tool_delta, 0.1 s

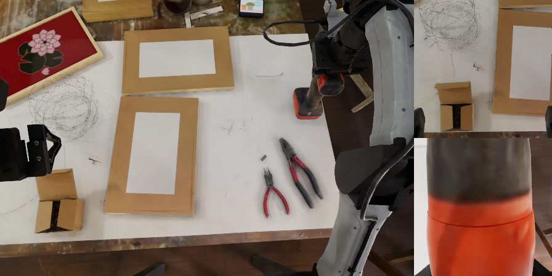R 266 522 346, 6 99 14, 100 -6 -1, 46. L -284 394 130, -2 88 47, 100 -1 6, 98. Camera 702, 0 94 34, 100 0 0

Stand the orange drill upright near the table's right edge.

R506495520506498499454 L500500500
